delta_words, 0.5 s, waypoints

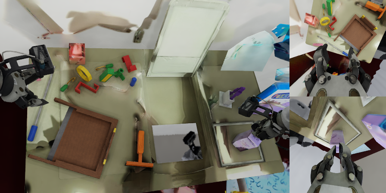R 590 747 211, 0 100 2, 70 -1 72, 9. L -127 670 266, 51 82 26, 44 1 -90, 61. Camera 866, 22 90 37, 97 -24 0

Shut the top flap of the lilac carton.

R left 1 up 11 near 2 tipnear 1 ccw 1 close 1 L right 0 tipaway 0 close 1
